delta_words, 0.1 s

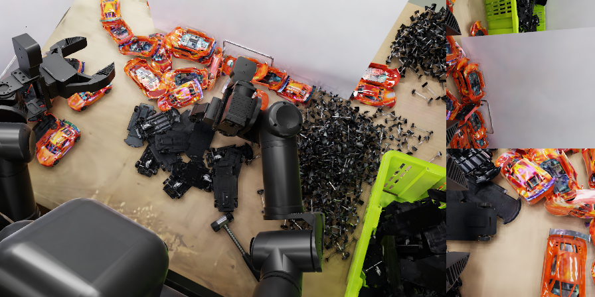R -36 952 425, -30 93 22, 90 35 -26, 74. L -266 778 530, 66 27 70, 73 -3 -68, 94. Camera 1014, 0 94 35, 100 0 0

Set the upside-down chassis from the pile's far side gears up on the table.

R left 2 down 6 away 2 tipaway 0 open 1
